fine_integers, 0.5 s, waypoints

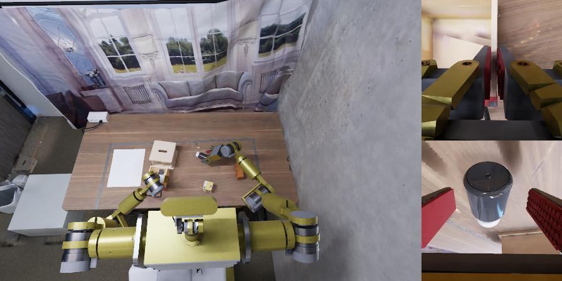R 610 -55 41, 26 52 -82, -89 45 1, 71. L 433 201 94, 34 -6 -94, -18 -98 0, 5. Camera -148 -44 1482, 52 -3 -85, -5 -100 1
60971,-5536,4056,-13483,22070,4359,7074,43311,20109,9436,30521,-2855,5413,526

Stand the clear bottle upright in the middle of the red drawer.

61433,-5072,2705,-13489,22117,4289,3148,43306,20113,9426,30521,-2851,5411,0
